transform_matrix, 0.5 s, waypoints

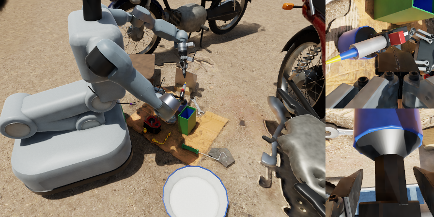R 480 94 124, 81 23 -54, -24 97 4, 55. L 539 177 259, -17 -69 -70, -65 -45 61, 0. Camera -20 -871 1109, 24 66 -71, 94 -35 0
right matrix: -0.532 -0.242 0.811 0.480 -0.097 0.969 0.225 0.094 -0.841 0.041 -0.539 0.124; gripper: 0.055
left matrix: 0.742 -0.647 -0.175 0.539 -0.559 -0.453 -0.695 0.177 0.370 0.613 -0.698 0.259; gripper: 0.000

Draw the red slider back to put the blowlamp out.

right matrix: -0.532 -0.240 0.812 0.493 -0.096 0.970 0.224 0.099 -0.841 0.042 -0.539 0.115
left matrix: 0.742 -0.647 -0.175 0.539 -0.558 -0.453 -0.695 0.177 0.371 0.613 -0.697 0.259
